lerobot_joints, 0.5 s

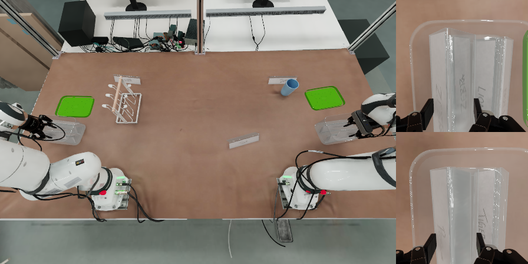R joints 4 -1 -56 -153 0 152 -149, 264 -857 87, 0 1 -100, 99 15 0, 60. L joints 23 4 29 -145 -5 148 -26, 269 894 91, 0 -1 -100, 99 -12 0, 60. Camera -53 22 936, 35 1 -94, -1 -100 -1
{"right_j1.pos": 4.2, "right_j2.pos": -0.7, "right_j3.pos": -56.1, "right_j4.pos": -152.7, "right_j5.pos": -0.2, "right_j6.pos": 152.4, "right_j7.pos": -149.4, "right_grip.pos": 68, "left_j1.pos": 23.5, "left_j2.pos": 4.1, "left_j3.pos": 28.9, "left_j4.pos": -145.4, "left_j5.pos": -4.5, "left_j6.pos": 148.2, "left_j7.pos": -26.0, "left_grip.pos": 68}

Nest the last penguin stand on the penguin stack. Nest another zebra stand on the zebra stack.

{"right_j1.pos": 4.1, "right_j2.pos": -0.7, "right_j3.pos": -56.1, "right_j4.pos": -152.7, "right_j5.pos": -0.4, "right_j6.pos": 152.4, "right_j7.pos": -149.3, "right_grip.pos": 23, "left_j1.pos": 23.6, "left_j2.pos": 4.0, "left_j3.pos": 28.7, "left_j4.pos": -145.1, "left_j5.pos": -4.6, "left_j6.pos": 147.9, "left_j7.pos": -26.1, "left_grip.pos": 22}
